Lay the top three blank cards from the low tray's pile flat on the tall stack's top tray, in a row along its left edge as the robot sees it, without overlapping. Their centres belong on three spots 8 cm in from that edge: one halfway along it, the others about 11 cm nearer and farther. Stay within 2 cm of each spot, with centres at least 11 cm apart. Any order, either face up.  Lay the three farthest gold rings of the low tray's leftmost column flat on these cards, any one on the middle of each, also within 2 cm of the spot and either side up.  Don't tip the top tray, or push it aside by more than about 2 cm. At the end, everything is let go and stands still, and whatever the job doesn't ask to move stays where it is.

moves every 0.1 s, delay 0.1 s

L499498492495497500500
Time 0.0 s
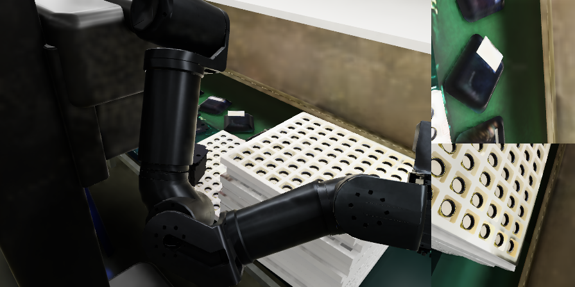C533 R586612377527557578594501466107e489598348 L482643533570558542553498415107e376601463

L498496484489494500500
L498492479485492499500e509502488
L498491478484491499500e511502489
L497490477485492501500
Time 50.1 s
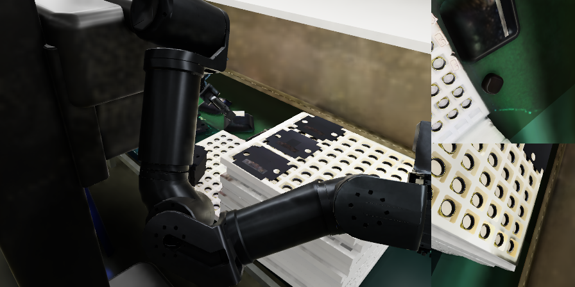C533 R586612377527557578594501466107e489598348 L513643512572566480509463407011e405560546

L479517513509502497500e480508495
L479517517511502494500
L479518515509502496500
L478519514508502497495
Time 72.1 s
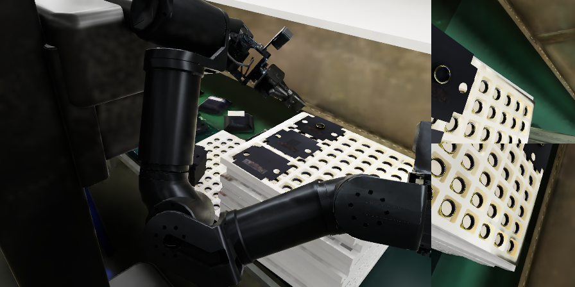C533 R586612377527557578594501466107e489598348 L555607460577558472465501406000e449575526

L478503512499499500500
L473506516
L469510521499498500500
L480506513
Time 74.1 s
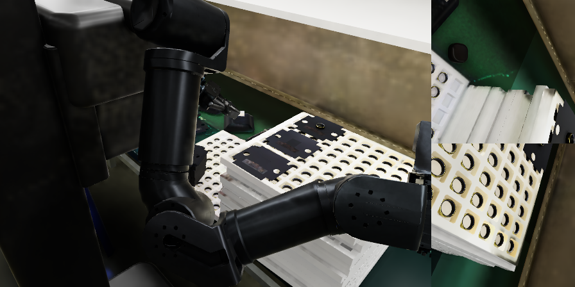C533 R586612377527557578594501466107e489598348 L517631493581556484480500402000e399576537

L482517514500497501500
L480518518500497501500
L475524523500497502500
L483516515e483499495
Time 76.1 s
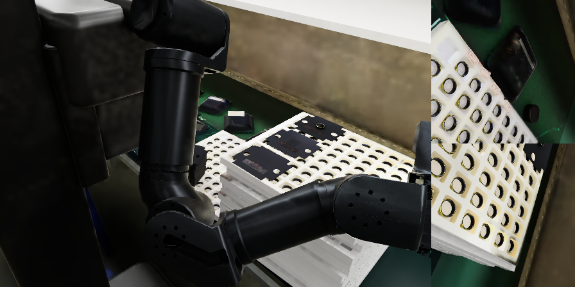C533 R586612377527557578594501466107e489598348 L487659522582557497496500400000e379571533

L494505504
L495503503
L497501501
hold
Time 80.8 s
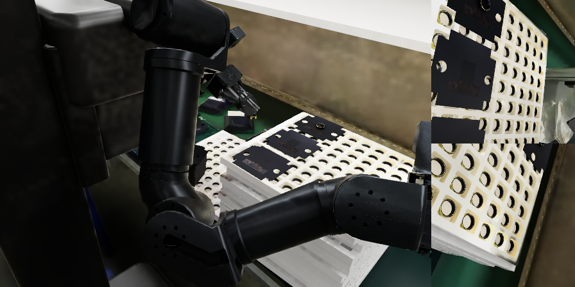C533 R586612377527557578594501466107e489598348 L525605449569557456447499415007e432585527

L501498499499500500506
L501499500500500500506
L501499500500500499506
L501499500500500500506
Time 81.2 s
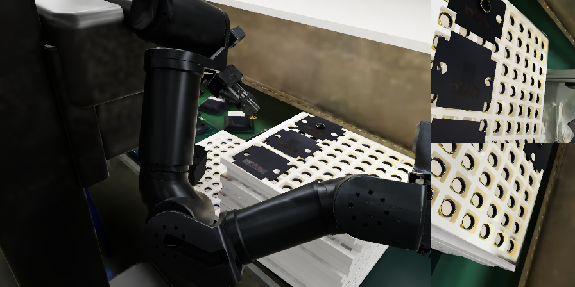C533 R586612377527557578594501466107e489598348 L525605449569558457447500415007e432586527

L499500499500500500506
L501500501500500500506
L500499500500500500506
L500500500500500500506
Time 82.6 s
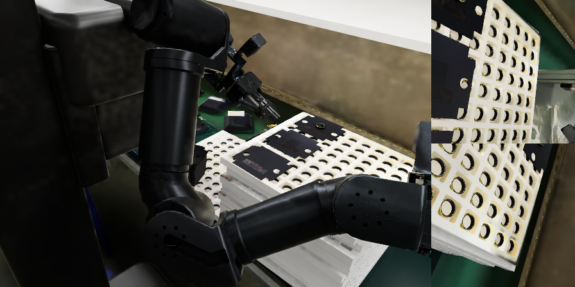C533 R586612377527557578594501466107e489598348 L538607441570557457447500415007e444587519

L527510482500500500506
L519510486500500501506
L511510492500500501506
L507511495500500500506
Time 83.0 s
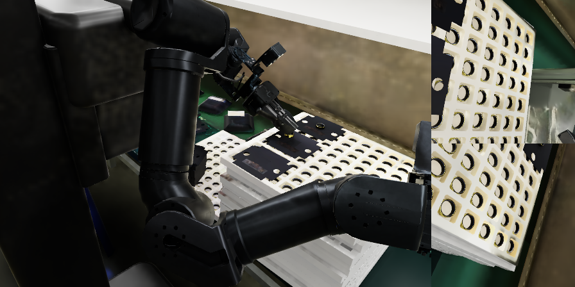C533 R586612377527557578594501466107e489598348 L547611435570557457447500415007e451586513

L506512496500500500506e504496501
L502508497500501500493e503496502
L501503501501500500493
hold
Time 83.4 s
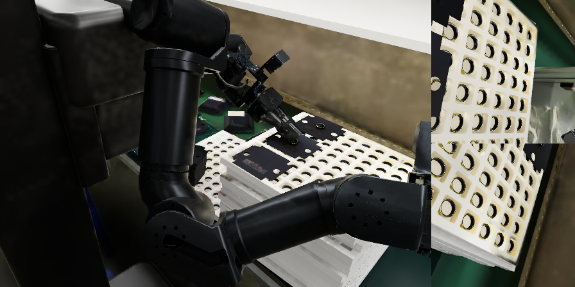C533 R586612377527557578594501466107e489598348 L549614434570557456447500415002e452586512

hold
hold
L500500500
hold
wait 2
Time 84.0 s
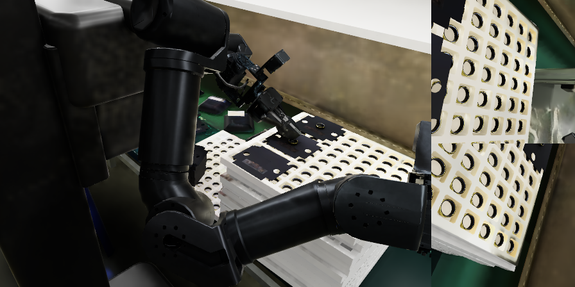C533 R586612377527557578594501466107e489598348 L549614434570557457447500415000e452586512

L497490502
L493480504
L484481512
L475489519
L477496517
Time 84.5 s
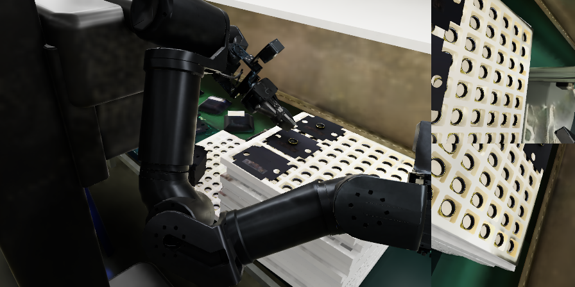C533 R586612377527557578594501466107e489598348 L544608437570557456447500415000e450585515

L477497516e480497519
L473497519e475496521
L470498523
L481498515
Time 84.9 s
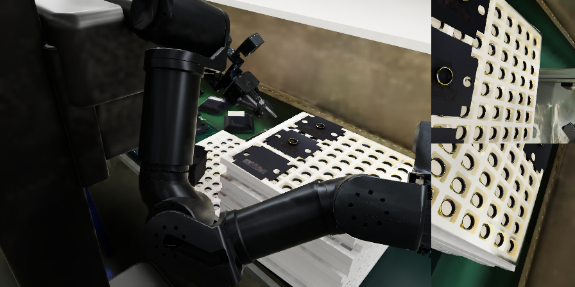C533 R586612377527557578594501466107e489598348 L534607444570557456447500415000e441585523

L482503516500499500500
L478507521500498500500
L474511526501496500500
L483507516
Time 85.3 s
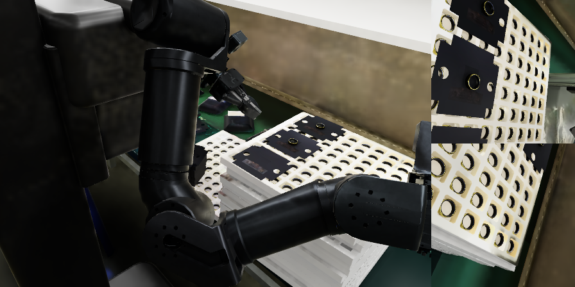C533 R586612377527557578594501466107e489598348 L525608451571557458449500414000e430584529

L485511516500497500500
L484515522499496500500
L479522526500495502500e459501504
L486515516500497501500e473503500
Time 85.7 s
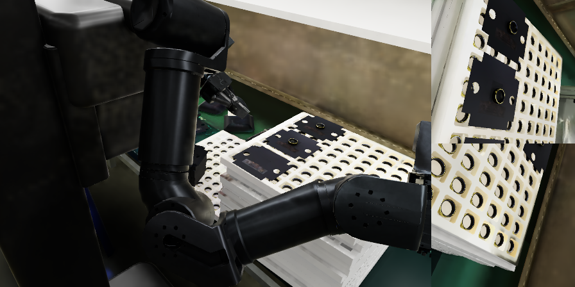C533 R586612377527557578594501466107e489598348 L519613460573557462454501411000e418583532

L486515515499496501500
L485517521500495500500
L481523525500495501500
L486516515499497501500
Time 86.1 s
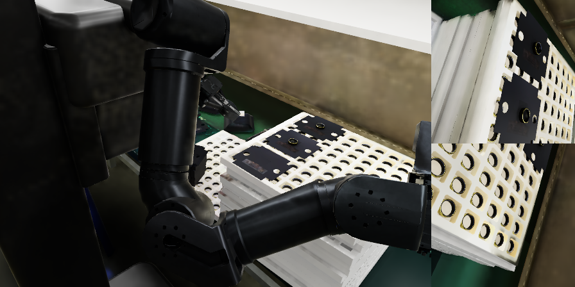C533 R586612377527557578594501466107e489598348 L514619468576557467460501408000e406583533

L485516516500496501500
L484518521500495500500
L479524524500495501500
L486517516500497502500
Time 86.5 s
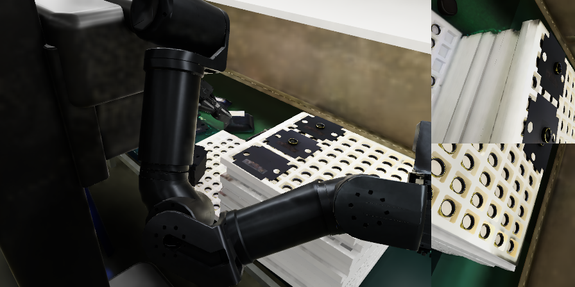C533 R586612377527557578594501466107e489598348 L509625475578556471465501406000e397580533

L486517516500496502500
L485518521500495500500
L479525526500495501500
L485517517500497501500
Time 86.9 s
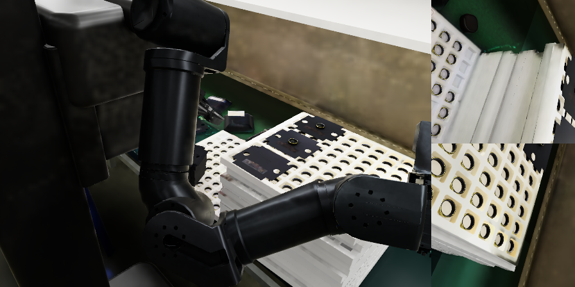C533 R586612377527557578594501466107e489598348 L503632484579556477472501404000e388576533

L485517517500496502500
L484518521499495500500
L480524526500495501500e481494494
L485517516500497502500e487497495
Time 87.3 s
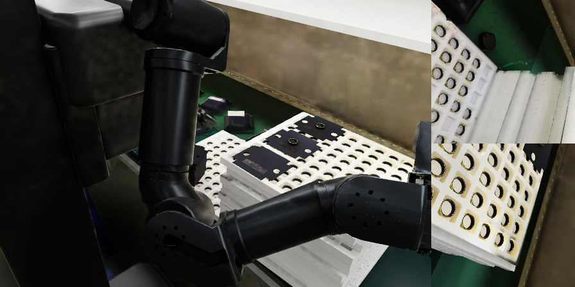C533 R586612377527557578594501466107e489598348 L497639492581556482478500403000e381573533

L486515516500496501500
L485517522500495500500
L480524527500494501500
L486516517500496501500
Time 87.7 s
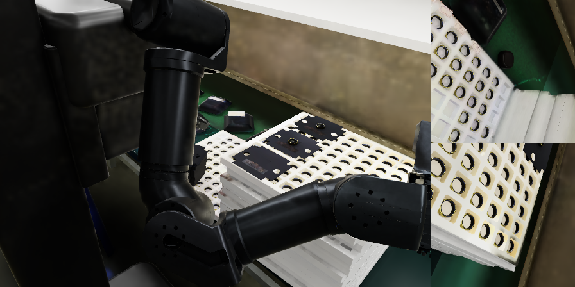C533 R586612377527557578594501466107e489598348 L492646500582556487484500401000e377571531

L485517516500497501500
L485517520500496500500
L482521522501495502500
L486516516500497501500
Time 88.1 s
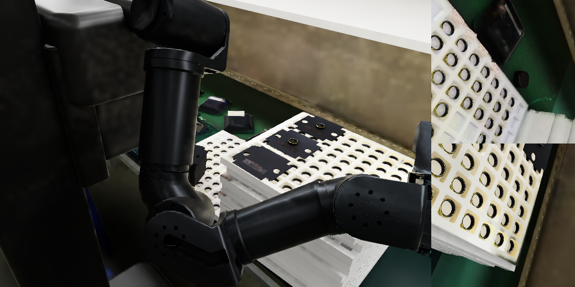C533 R586612377527557578594501466107e489598348 L487651507582556491490500401000e375570531

L489512513500497500500
L490511512
L491509510500498501500
L493507508
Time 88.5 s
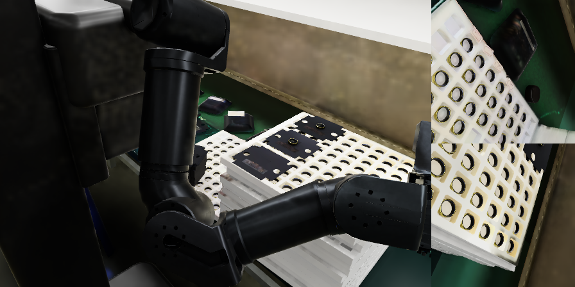C533 R586612377527557578594501466107e489598348 L483657514582557495494500400000e373570530

L495505506
L495505505500499500500
L495504505
L495505505
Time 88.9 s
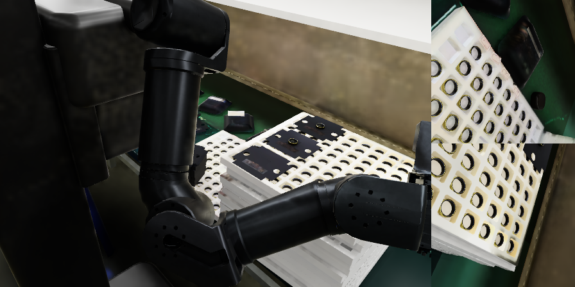C533 R586612377527557578594501466107e489598348 L481659516582557497496500400000e373570530

L496504505500499500500
L497503503
L498501501
hold
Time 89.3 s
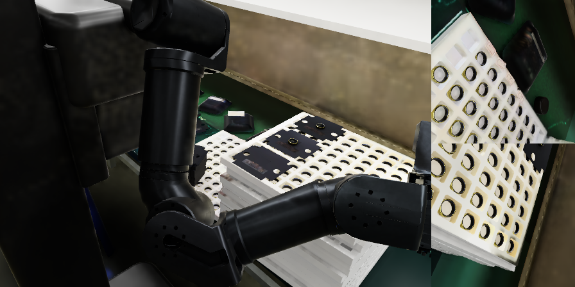C533 R586612377527557578594501466107e489598348 L480660518582557497497500400000e373571529

hold
L514505499
L528511498
L524505498
L523505500
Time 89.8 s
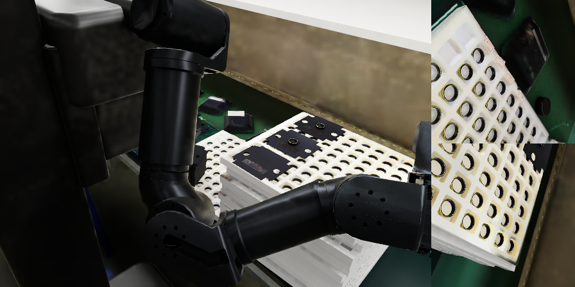C533 R586612377527557578594501466107e489598348 L485663517582558497497499400000e376575528

L529511500
L527506498
L516505500
L509508501
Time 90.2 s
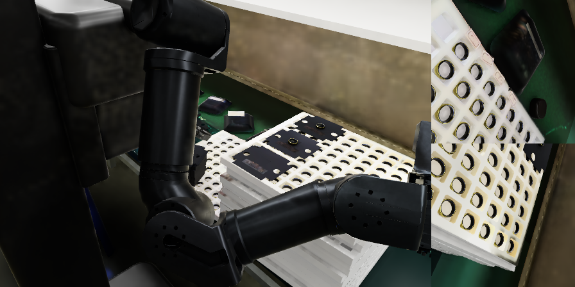C533 R586612377527557578594501466107e489598348 L494666516582557498497499400000e382582527

L507509500
L504509500
L502508500
L501506499
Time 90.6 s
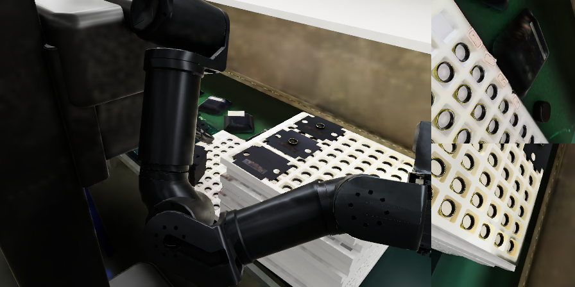C533 R586612377527557578594501466107e489598348 L496670517582557498498500400000e385584525

L501502499500500500514
L500500499500500500513
L500500499500500500511
L500500499500501500507
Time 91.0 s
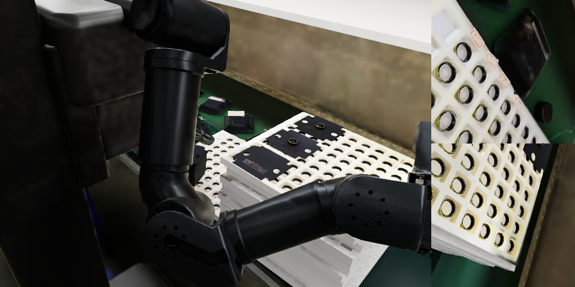C533 R586612377527557578594501466107e489598348 L497671517582557498498500400005e385585525

L500499499500501500507
L500498499500500500507
L500493500500500500507
L500489501500500500507
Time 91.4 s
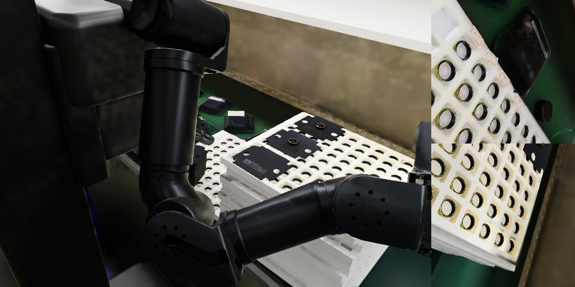C533 R586612377527557578594501466107e489598348 L497671516582557498497500400005e385585525

L501474498500501500507
L502462496501502500507
L505456483501505499507
L507457470500508499507e492488505
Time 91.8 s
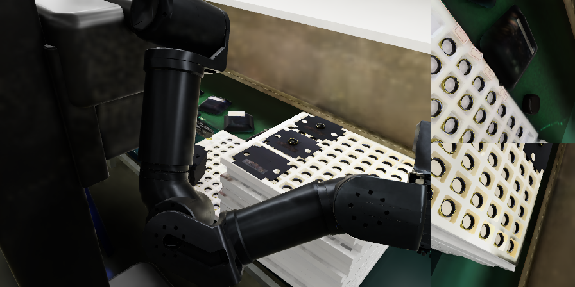C533 R586612377527557578594501466107e489598348 L496662515581558496496499400006e382580528

L508461459500511498507e496494502
L507465456500512498507
L506469454500512500507
L508468454500512499507
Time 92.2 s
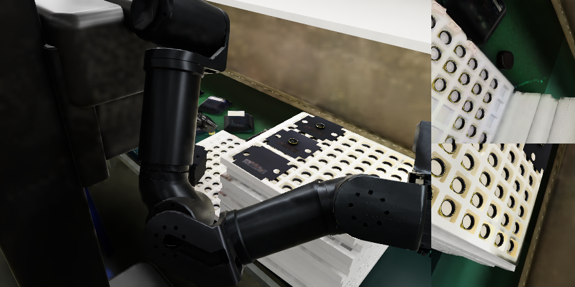C533 R586612377527557578594501466107e489598348 L498647500580558485482500402006e381577530

L509466453500513498507
L509467453500513499507
L509466453500512499507
L509465452499512498507
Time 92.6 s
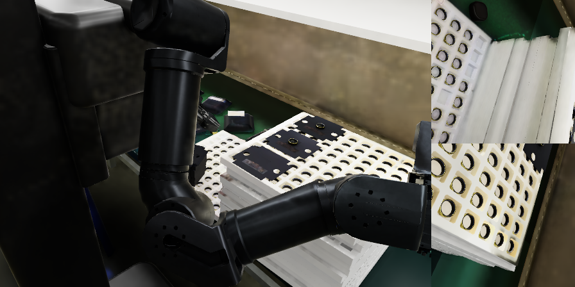C533 R586612377527557578594501466107e489598348 L501634478575558470463500407006e387579531

L509466453499513498507
L509466454500513499507
L509466453500513499507e538521490
L510465454500512498507e542522486
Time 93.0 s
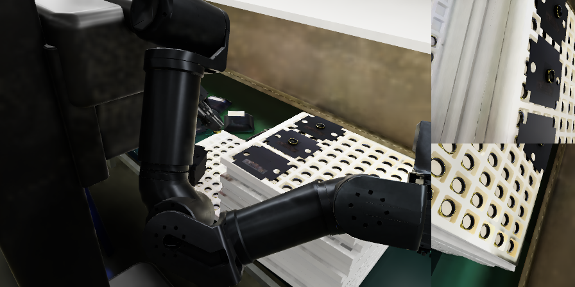C533 R586612377527557578594501466107e489598348 L503622459568559457447499415006e400585530

L509464453499512498507
L510465454500512497507
L510468460500510497507
L508472465500509498507
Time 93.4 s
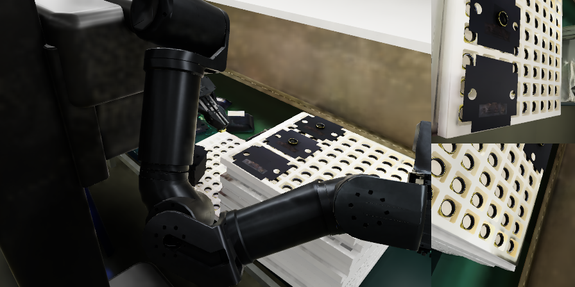C533 R586612377527557578594501466107e489598348 L505610440561558445433499425006e418592524

L506484481500505499507
L505493495500501499507
L502499502500500500507
L501499501500500500507
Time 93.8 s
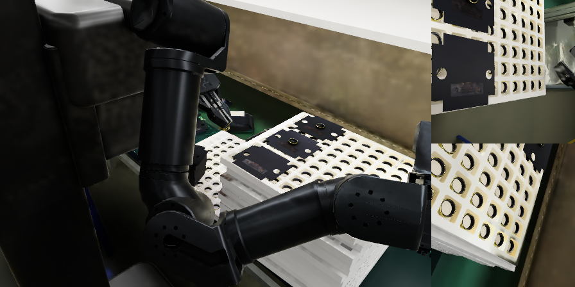C533 R586612377527557578594501466107e489598348 L507605433558557442429500430006e428593520

L502499501500500500507
L502500501500500500507
L501499500500500500507
L500499500500500500507
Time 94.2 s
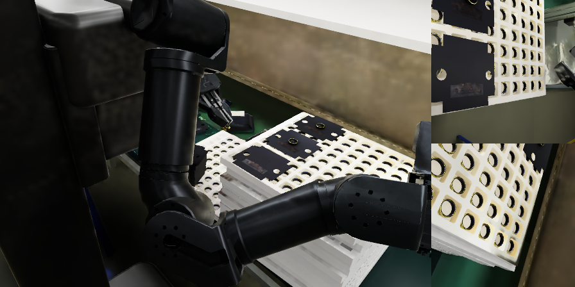C533 R586612377527557578594501466107e489598348 L507604433557557442429500430006e428593520

L500500500500500500507
L500500500500500500507
L500500500500500500507
L510503489500500500507
L520505479500500500507
L515504482500500500507
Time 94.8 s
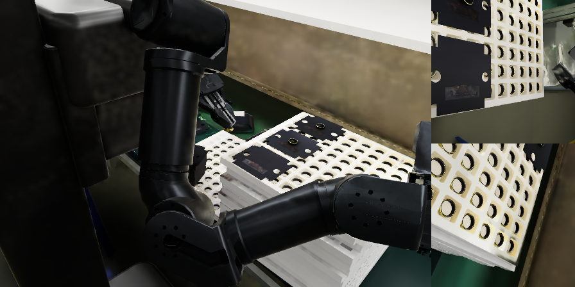C533 R586612377527557578594501466107e489598348 L510605431558557442429500429006e431594518

L516504483500500500507
L522506479500500500507e526496489
L525506474500501500507e529494487
L524509476501501500507
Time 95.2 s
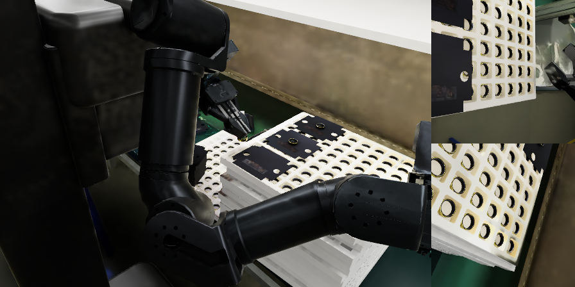C533 R586612377527557578594501466107e489598348 L518607423558557442429500429006e440594512

L523509476500500500507
L515510482500500500507
L508510489500501500507
L505511494500501501507e506495502
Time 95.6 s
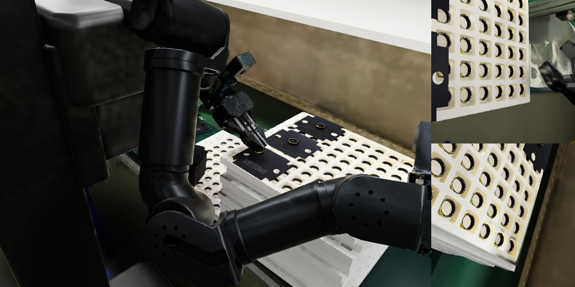C533 R586612377527557578594501466107e489598348 L526610415558557442429500429006e447594506

L505511495501500500507e506495502
L503507498501500500494
L500503498500500500494
hold
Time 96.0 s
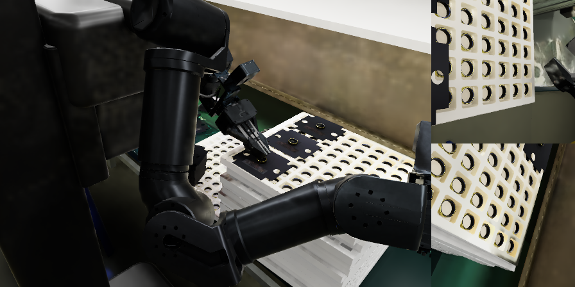C533 R586612377527557578594501466107e489598348 L528613413558557442429500430002e448592506

hold
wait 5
L499488504500500500514
L498477507500499500510
L497471518500497499519
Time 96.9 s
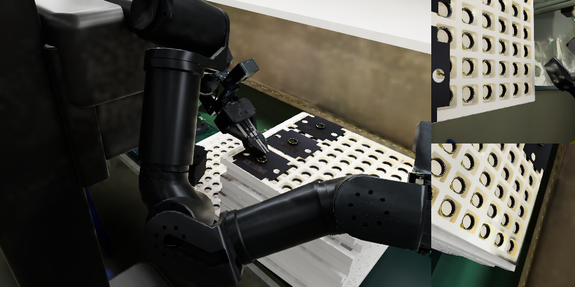C533 R586612377527557578594501466107e489598348 L527613413557558442429499430002e448592506

L493473527500495500512
L490474537501493500531
L489472540500493500525e491490524
L489471542500492500539e491484531
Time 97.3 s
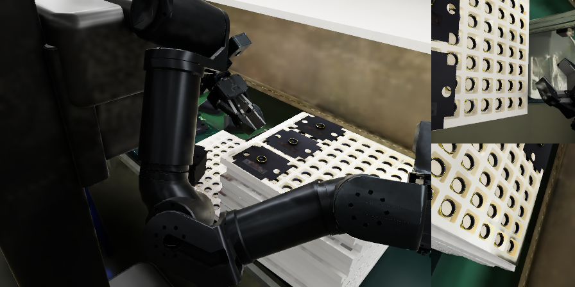C533 R586612377527557578594501466107e489598348 L523601425561559446434499425034e446592510

L492472546502492500527
L490472544502493500540
L490472544501492499528
L491475539501493499534e485473535
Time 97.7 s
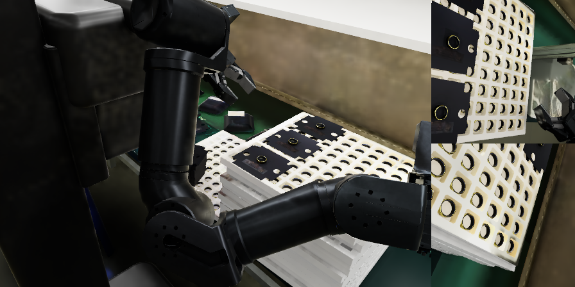C533 R586612377527557578594501466107e489598348 L517590442565560453442499418079e442586521

L492478534501494499521e486471534
L496488521503496499512
L500495507
hold
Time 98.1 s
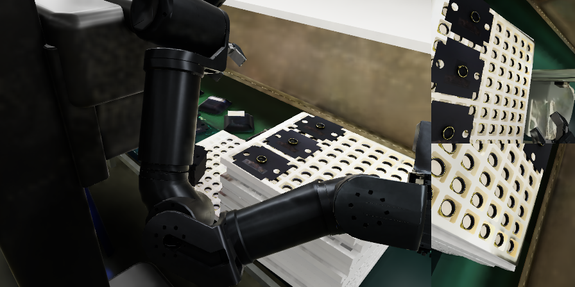C533 R586612377527557578594501466107e489598348 L515583452569560459449500414107e438579530

hold
hold
hold
hold
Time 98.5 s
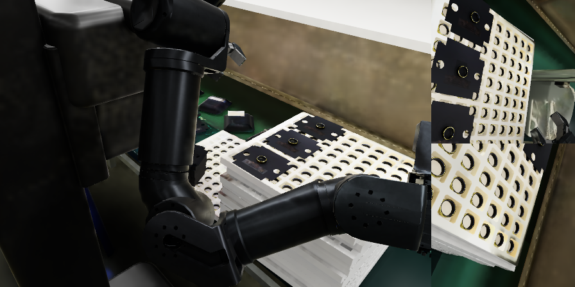C533 R586612377527557578594501466107e489598348 L515583452569560459449500414107e438578530

hold
hold
hold
hold
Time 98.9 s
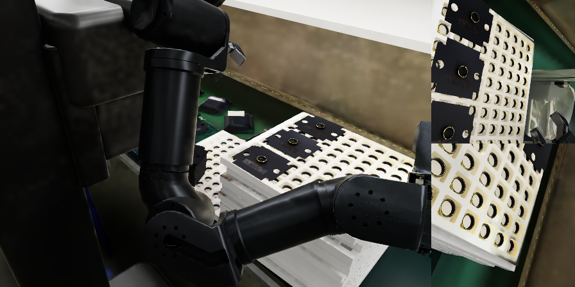C533 R586612377527557578594501466107e489598348 L515583452569560459449500414107e438578530

hold
hold
hold
hold
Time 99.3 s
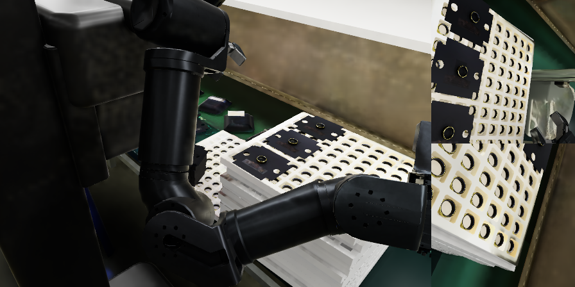C533 R586612377527557578594501466107e489598348 L515583452569560459449500414107e438578530

done
